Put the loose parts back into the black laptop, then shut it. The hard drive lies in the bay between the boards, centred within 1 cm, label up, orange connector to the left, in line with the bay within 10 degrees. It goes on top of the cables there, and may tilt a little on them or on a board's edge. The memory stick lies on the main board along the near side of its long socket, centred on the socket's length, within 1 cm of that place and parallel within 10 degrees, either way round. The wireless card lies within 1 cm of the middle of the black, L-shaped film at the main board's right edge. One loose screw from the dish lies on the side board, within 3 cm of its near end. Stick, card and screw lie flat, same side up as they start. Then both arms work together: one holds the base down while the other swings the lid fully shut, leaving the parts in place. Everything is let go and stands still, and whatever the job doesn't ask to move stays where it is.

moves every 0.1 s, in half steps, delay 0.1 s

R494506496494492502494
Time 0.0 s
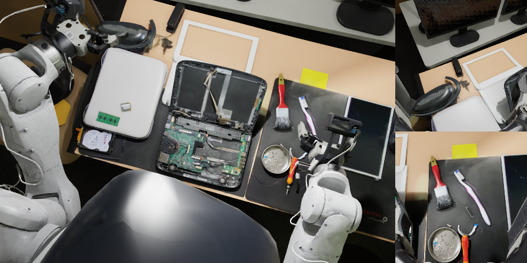C580 R589707293519557580597504475121e556702174 L457668349561525576578500437120e422698238

R490512491490486502494
R491518488485480501486
R485524484480472503489
R487524483479472501484
R490524485478474500489
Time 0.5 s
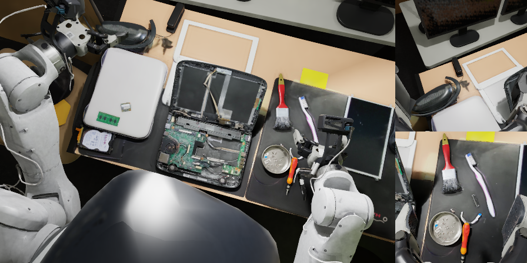C580 R585711290502568574600505493104e563700174 L457668349561525576578500437120e422698238

R487524483478472498484e569476502
R486524486480470497489e579468500
R487526483479470495484
R485526482479470495489
R484524485478472493484e564464512
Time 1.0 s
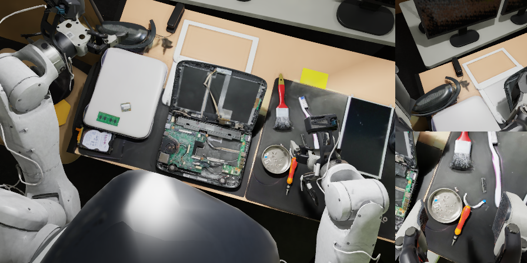C580 R580718285485581557598505519080e577695176 L457668349561525576578500437120e422698238

R485526484480472492489e571456512
R489526481479470491484
R485526482479470491489
R484524487481470490484e542468527
R484526485481470488489e545462528
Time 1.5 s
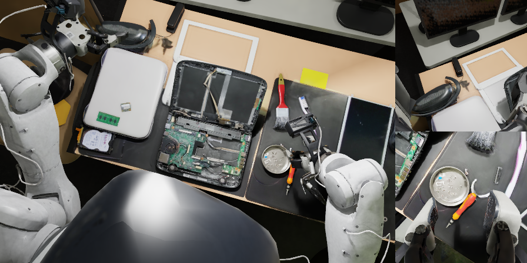C580 R575725281478591536590504544055e588687182 L457668349561525576578500437120e422698238

R489526483482470485484
R484524485484470485489
R485524484484470485484e540454534
R487524481484468485489e539452537
R489524483485470482484
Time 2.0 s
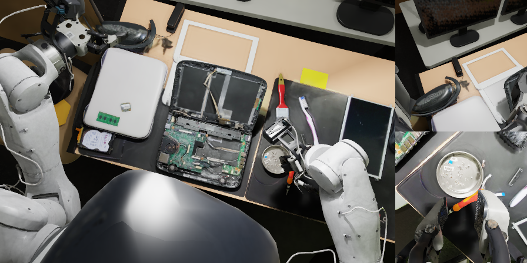C580 R570732276482597516575503566031e598679189 L457668349561525576578500437120e422698238

R487524483487470481489
R486530486489472483487
R489534489491478486491e507482529
R493526492493484492495
R499520498498492494500
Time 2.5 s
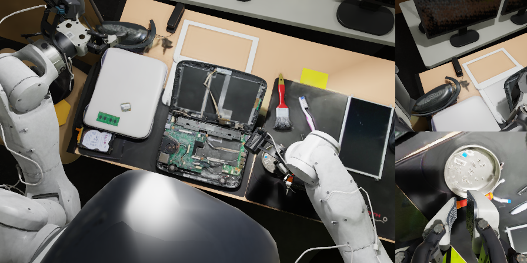C580 R567739272493600502558502582010e601672197 L457668349561525576578500437120e422698238

R500520500
R497522497e511478511
R499520496e516472515
R510514498
R506514500
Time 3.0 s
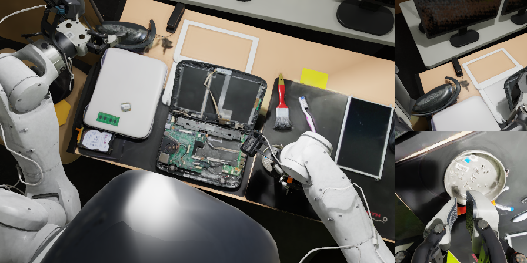C580 R566744272494600502556501583010e603669200 L457668349561525576578500437120e422698238

R502514499497498499500
R499514498e507482514
R499508498e509480512
R506500500
hold
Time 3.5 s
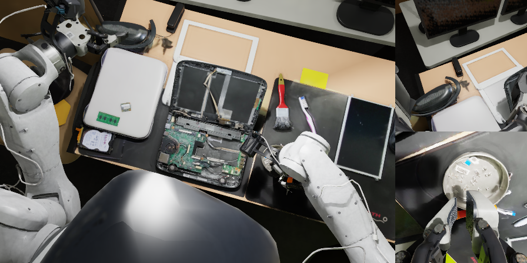C580 R567746272495600501555502584010e603667202 L457668349561525576578500437120e422698238

hold
hold
R497514499
R495526498500498500500
R492530495
R493524494
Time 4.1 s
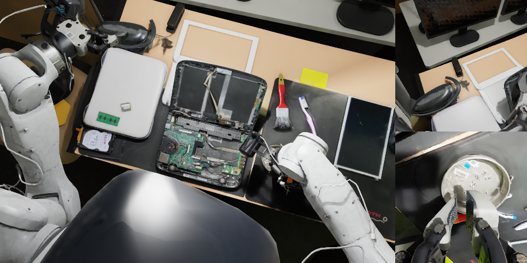C580 R566749272495600501555502584010e603668202 L457668349561525576578500437120e422698238

R497518497e504490509
R497516499e504486511
R503514501
R500514500
R500514500
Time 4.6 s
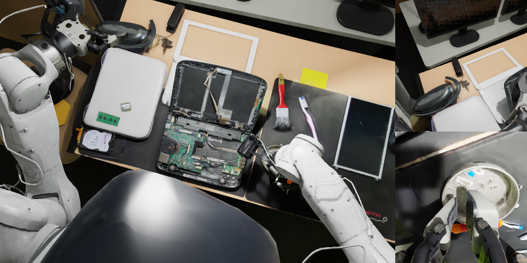C580 R566754272495600501554502584010e603667203 L457668349561525576578500437120e422698238

R499512498
R499508498
R497504499e502494506
Re502492506
hold
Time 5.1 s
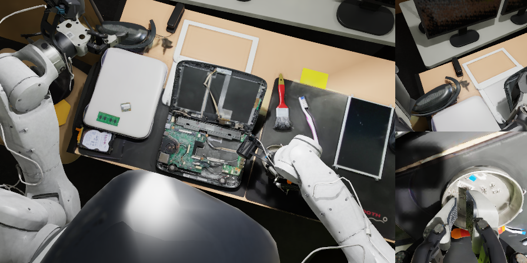C580 R566756271495600501554502584010e603667204 L457668349561525576578500437120e422698238

hold
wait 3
R500504500
R500504500
R499506498
R497506499
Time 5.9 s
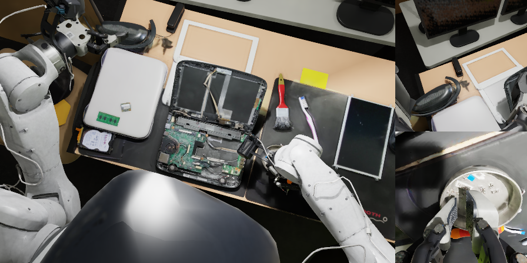C580 R566756272495600501554502584010e603667204 L457668349561525576578500437120e422698238

R497506499
R497504499
R497504499e503490507
R497504499e503490507
hold
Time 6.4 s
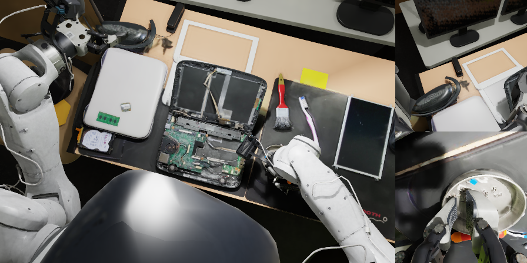C580 R565757271495600501554502584010e603667205 L457668349561525576578500437120e422698238

hold
hold
R502500499500498500491
R500500500500498500491
hold
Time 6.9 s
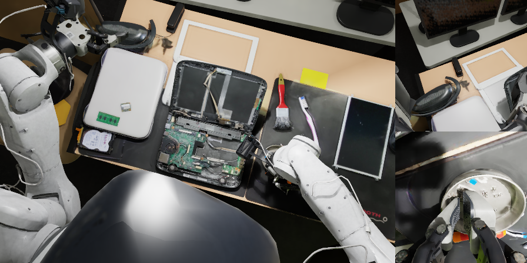C580 R565757271495600501554502584003e603666205 L457668349561525576578500437120e422698238

hold
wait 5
R500484500
R500468500
R501454502
R501450502
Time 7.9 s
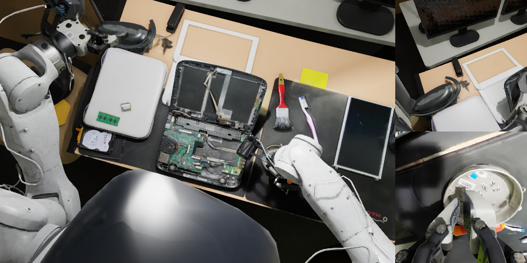C580 R565753271495600500553503585003e604665205 L457668349561525576578500437120e422698238

R501468504
R500488504
hold
hold
R478490498499502498498
R456482495499502496498
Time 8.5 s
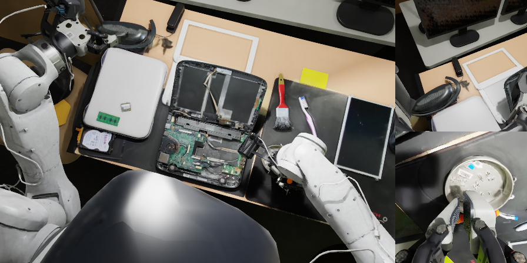C580 R565748271496600500554502584003e605663205 L457668349561525576578500437120e422698238

R435480497499498496498
R432482496
R429490492497498499498e485492544
R431496492e483488551
R461498498
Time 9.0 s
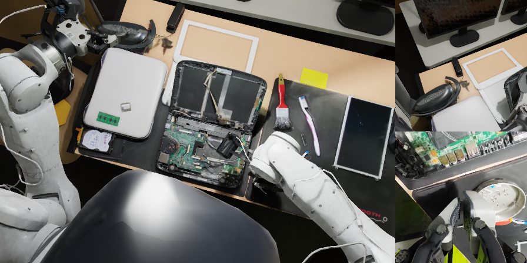C580 R550745270498600499555502583003e601664212 L457668349561525576578500437120e422698238

R465502498
R462508495499500498498
R459510494e484488538
R474508495e493474533
R487504500
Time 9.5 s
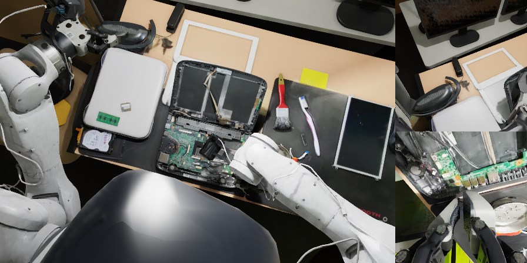C580 R540746269499600498554502584003e598663220 L457668349561525576578500437120e422698238

R485506499
R482506498
R484508497e492482524
R486508497e493476526
R492504501
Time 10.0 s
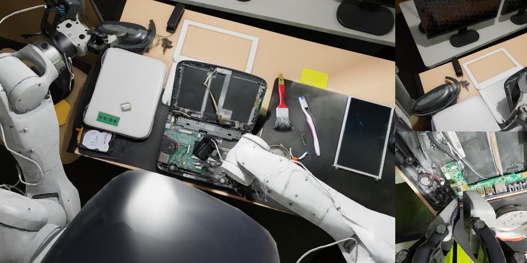C580 R536747268499600498554502584003e596660224 L457668349561525576578500437120e422698238

R489504500
R489504500
R493504498e494488513
R499504498e498486511
hold
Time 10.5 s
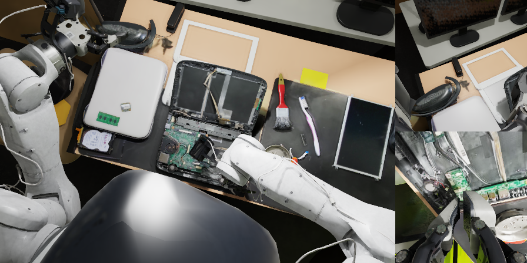C580 R533748268499600498554502584003e595658227 L457668349561525576578500437120e422698238

hold
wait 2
R499512498
R499522496
R498524494
R498520494
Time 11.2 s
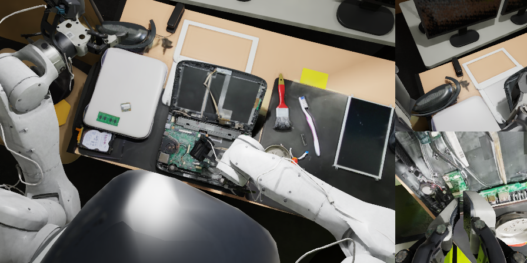C580 R534750268499600499554502584003e594658228 L457668349561525576578500437120e422698238

R499516496e495492510
R500514496e496490512
R504512500
R502514499
R500514500
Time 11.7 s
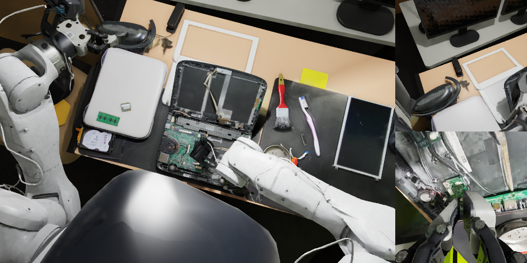C580 R534754268499600498554502584003e593658229 L457668349561525576578500437120e422698238

R499508498500498500514
R497502499500498500511
R497502499500500500507
hold
hold
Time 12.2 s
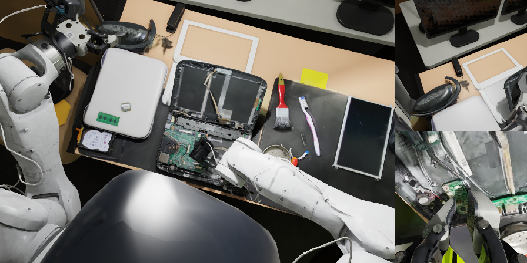C580 R534755268500600499554501584013e593658229 L457668349561525576578500437120e422698238

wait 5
R502472499 L500514494493504505500
R504444500 L499526485489508511500
R516430515500496500506 L497536482484510515489
R529434526500492500506 L498544477480512516489
R531446525503494501500 L497536482484510515492e437484504
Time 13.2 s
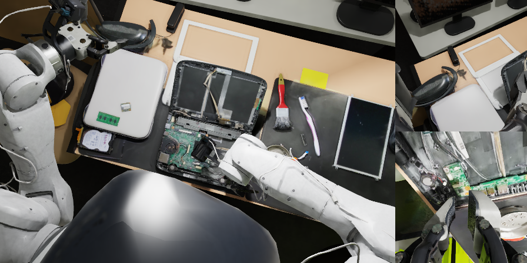C580 R536746268500600497552503585016e596654229 L457674346563536569574500433114e417697239

R536458527503494501506 L497542480483512517491e421476506
R545466530502490499506e516454496 L496556472479516523492
R555468537502490499509e515452499 L495560470478518525488
R559468538501492497506 L498556471479518525492e423460518
R556470537501492497509 L496554472480516527488e416450521
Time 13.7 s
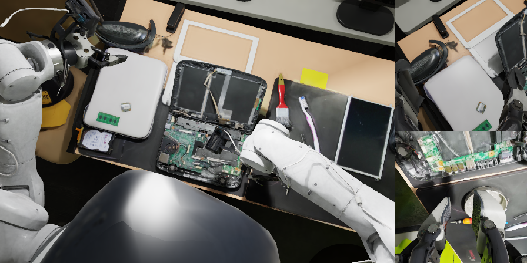C580 R546736276499600498544502590027e600644227 L457686339563558552564500423099e401691243

R554470535502490499506 L492562467479516529492
R555468537502492499509 L496560467480518527488
R555468537500492500506 L498556471482518526492e446450533
R552468536500492500509 L498552473485518527488e441440537
R553468538502492499506 L491558469484518532491
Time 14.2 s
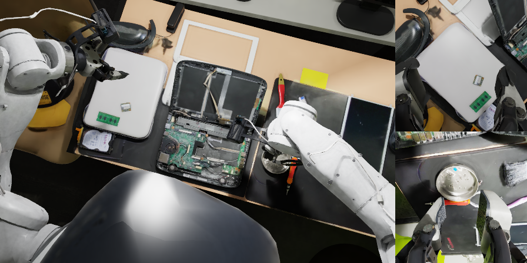C580 R560729284500600497535502593040e602639225 L456700331552579532552500414082e386680250

R553468538503492501509 L494556468483518530488
R555468537503492501507e502472499 L498552471485518529492e476452545
R555468537502492499509e499472503 L498552471488518530488e478448549
R556468535501492497506 L491554471489518532491
R551470534502492499508 L496554472490516531488
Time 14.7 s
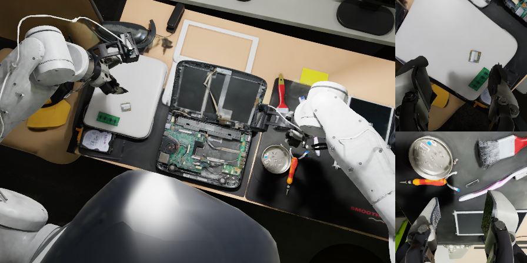C580 R573722293500600498527502596053e603634225 L455715323531594513537500407065e380669260

R547472534500492500506 L499550475492516529492e504466550
R527480522 L499528485494510517495e496460540
R508490510 L494524489496510517491
R499498503 L494530485497512520492
L500530483496510518495e511476534
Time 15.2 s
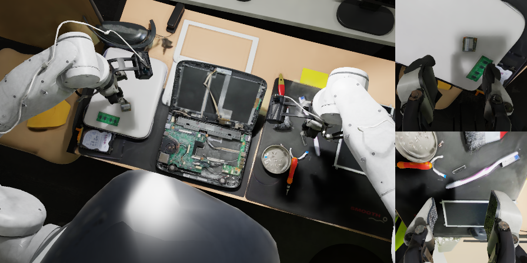C580 R581718297500600498523502597060e602632226 L454725317512599504526501403051e382664269

Re499484503 L497518493498506511500e504474528
Re497482503 L497514497498504507500
R503496501 L499516496498502505500
L501516497500502504500
L499514498500502504500e501478519
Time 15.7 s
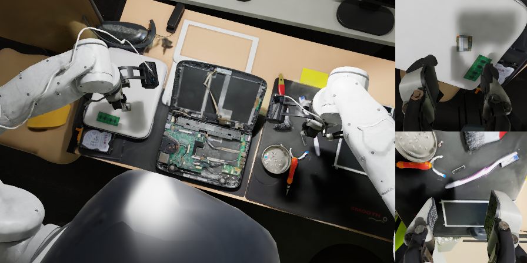C580 R581718298501600498522502597060e602630226 L453730315504600502521501402048e384661274

L499514496500502504500e500470522
L494512502500502506500
Re497482503 L497512499
Re497480503 L500508500501502502500
L500504500e500482513
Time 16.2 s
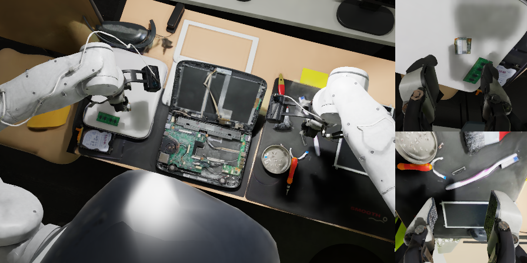C580 R581718298500600498523502597060e602629227 L453733314501600501520501402048e384659277

Le500482511
L495498504
hold
hold
hold
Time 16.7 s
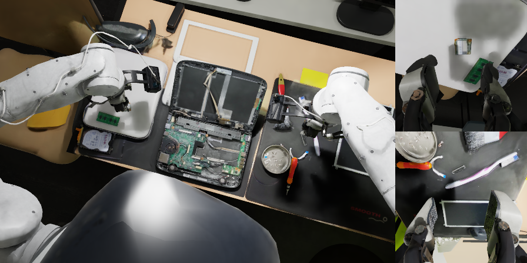C580 R581718298500600498523502597060e601628227 L453734314500600502519501402048e384657278

hold
hold
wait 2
L497520499
L494540496
L492534490
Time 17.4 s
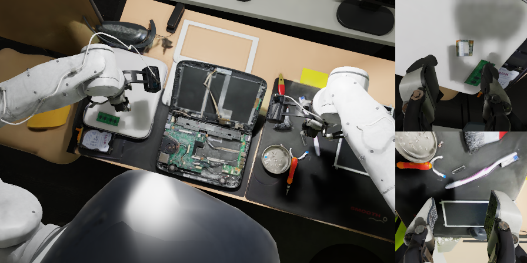C580 R581718298500600498523502597060e601627227 L453736314501600502519502402048e384657278

L494530489498498501500
L496530495e503492507
L495532491e504490509
L493522498
L496514500
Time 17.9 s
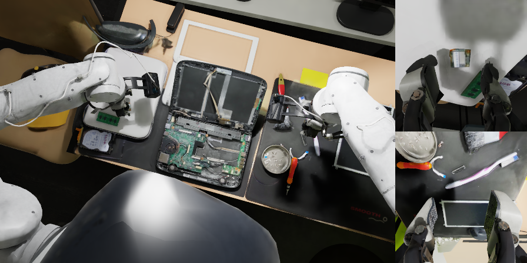C580 R581718298500600498523502597060e601627227 L452744313500600502520501402048e385657278

L499512498
L499516498
L499518496
L500512496e504492509
L500508496e504490511
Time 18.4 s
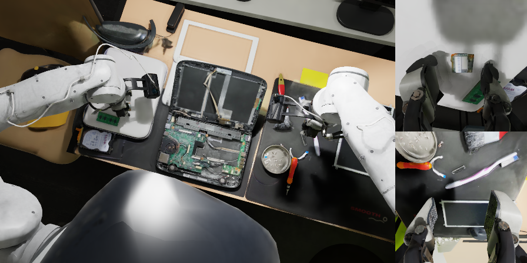C580 R581718298500600498523502597060e601627227 L451747313500600502521502402048e385657278

L499506503
L499508503
L500508500
L502504499
L501504497
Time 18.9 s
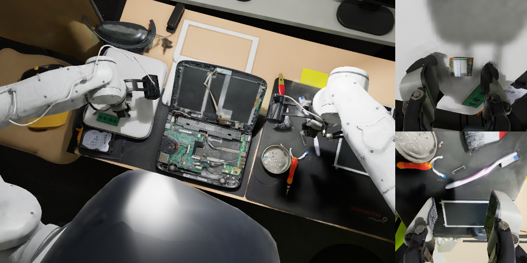C580 R581718298500600498523502597060e601627227 L451748313500600502521502402048e385656279

L501504497
L501504497
L501504497
L501504497
L501504497
L501504497
L501502497498500501469
L501502497498500501469
L500502496498500501480
L499502496498500501493
L499502496500500500493
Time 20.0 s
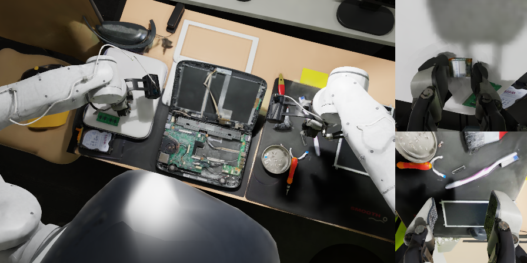C580 R581718298500600498523502597060e601627227 L451748313500600502521502402025e386657280

L499502496500502500493
L500502496
L499502496
L499502496
L499502496
L502476495
L505450492
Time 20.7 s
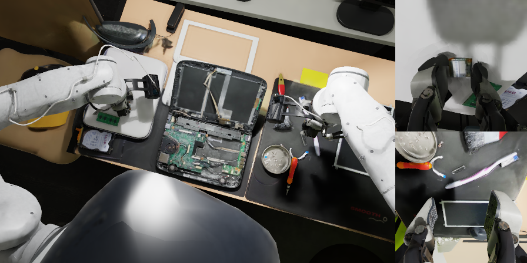C580 R581718298500600498523502597060e601627227 L451748313500600501520501402025e386657280

L533452490502506499490
L553470482502512499490
L564486472499514498490
L562494472501514497490
L564498472502514499490e538508526
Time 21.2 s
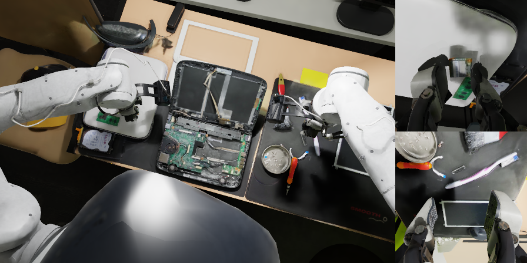C580 R581718298500600498523502597060e601627227 L461741307500600501513501401025e389658282

L563500470500514500490e543504529
L562498472500514500490
L560498473500514500490
L560500473502514499490
L560500473502512499490e550500526
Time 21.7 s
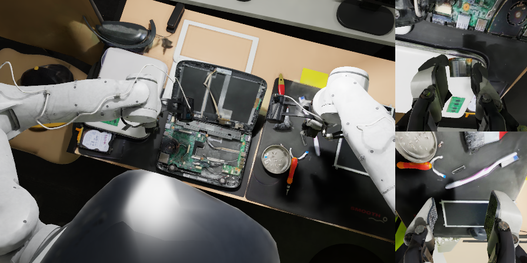C580 R581718298500600498523502597060e601627227 L476742299500600501500501400025e400662287

L562500471500512500490e554494529
L560498478502514499490
L560500473500514500490
L559500474500514500490
L560500473502514499490e564488523
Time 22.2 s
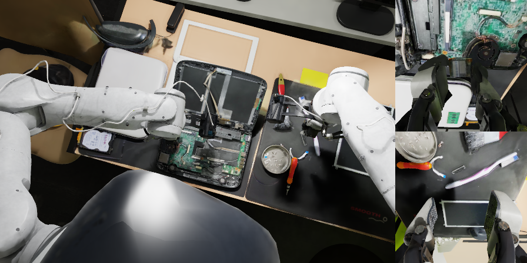C580 R581718298500600498523502597060e601627227 L491742291500600500489500401025e414663292

L559500474502512499490e567478524
L535496491503508501490
L529502491503506501490
L532510488500508500490
L535510485500508500490e545480513
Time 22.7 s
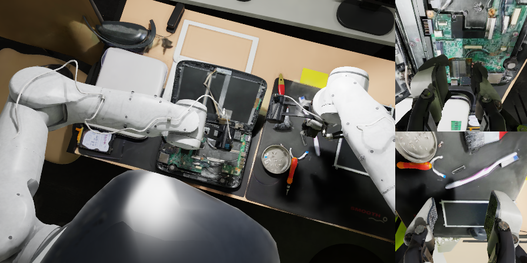C580 R581718298500600498523502597060e601627227 L503743285501600501480501402025e426662295

L519506493e534468517
L508508505
L504516505
L504516500
L504514499500502500490e514486508
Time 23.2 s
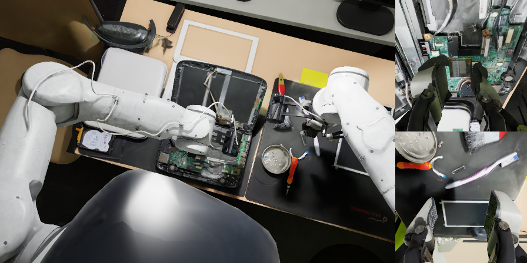C580 R581718298500600498523502597060e601627227 L507747283501600501478501403025e432659297

L504514499e516480509
L503510507
L501510504
L503508501
L502506499
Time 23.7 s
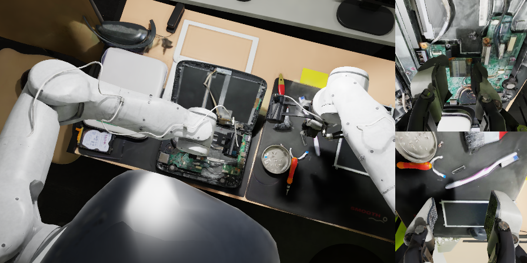C580 R581718298500600498523502597060e601627227 L507750283501600501477501403025e435658297

Le506492504
Le506490504
L500496506
L501496504
L501498504
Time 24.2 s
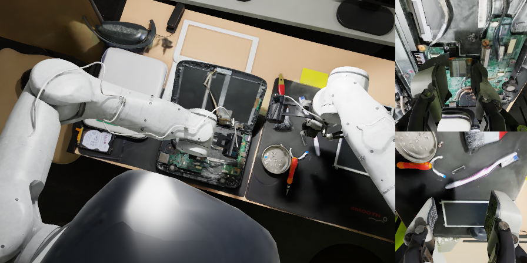C580 R581718298500600498523502597060e601627227 L507751283500600501477501403025e436657298

hold
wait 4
L502504499
L502510499
L501516497
L499518496
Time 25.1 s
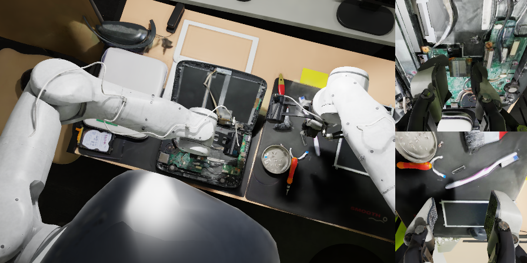C580 R581718298500600498523502597060e601627227 L508752283501600501477501403025e436657298

L498512494
L499506496500500500514e505492502
L499504496500500500512e506492504
L498500501501502502509
hold
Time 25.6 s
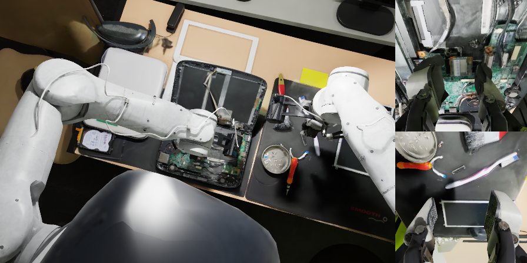C580 R581718298500600498523502597060e601627227 L508753283501600501477501403035e437657298

hold
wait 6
L500470500
L500442500
L488422509
L470418511
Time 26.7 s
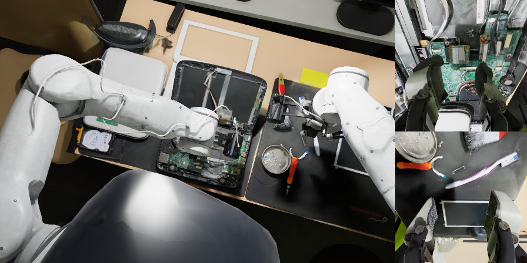C580 R581718298500600498523502597060e601627227 L507746283500600501476501403035e435654299

L453446518
L442474517
L434492516e439464503
L434496518e441464501
L430496520
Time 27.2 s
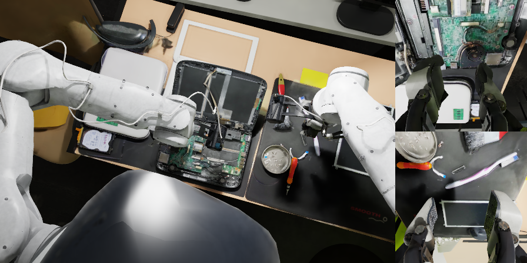C580 R581718298500600498523502597060e601627227 L493737287500600501477501403035e421645301

L432498519
L434500516500502500505
L434500516500502500505
L432500517
L432498517
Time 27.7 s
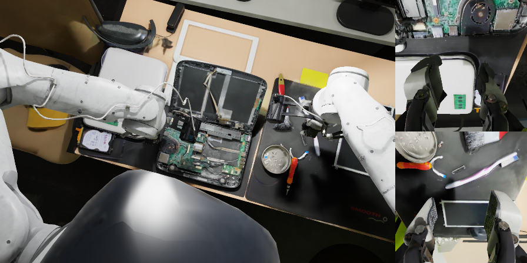C580 R581718298500600498523502597060e601627227 L476737292500600501475501403039e405640298

L432498517
L434500516
L434500518
L434498516
L432498517500500500505
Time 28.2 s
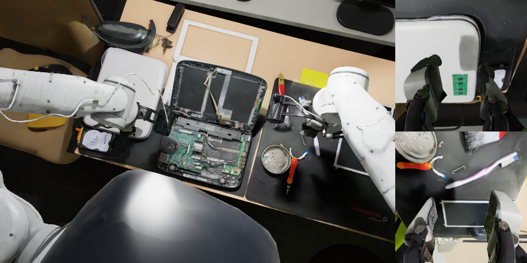C580 R581718298500600498523502597060e601627227 L459737296500600501475501403039e391636291

L435500516500500500505e448494458
L461500510e468500471
L468500506
L465500509
L460500508
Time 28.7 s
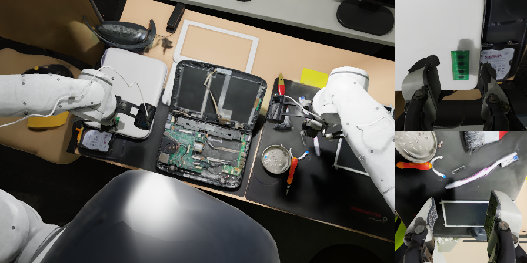C580 R581718298500600498523502597060e601627227 L447737300500600501475501403044e381634284

L471500507
L479506506
L482510504
L484510502
L484510502
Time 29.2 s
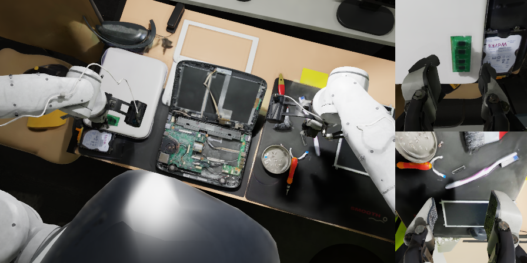C580 R581718298500600498523502597060e601627227 L441738302501600501475501403044e378632280

L485510501
L485510501
L485508501
L489506500
L493504498
